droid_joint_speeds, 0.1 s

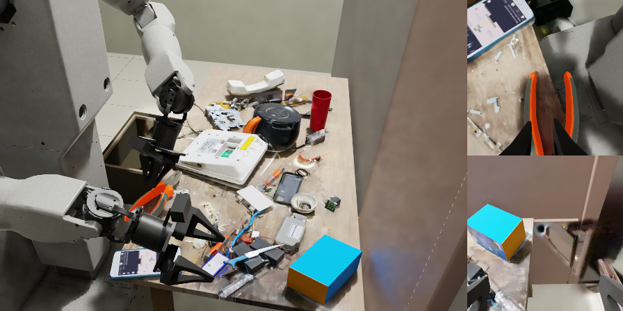R joints 31 -3 -4 127 -5 -26 1, 448 -247 164, 94 1 -34, 0 -100 -2, 89. L joints 14 49 -61 -125 -7 32 55, 237 4 91, -19 -57 -80, -95 32 -1, 17. Camera 565 -738 777, -13 78 -61, 98 18 2

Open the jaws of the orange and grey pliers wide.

[0.00, 0.00, 0.00, 0.00, 0.00, 0.00, 0.00, 0.01, -0.01, -0.10, -0.04, 0.06, -0.07, 0.06, -0.03, 0.80]
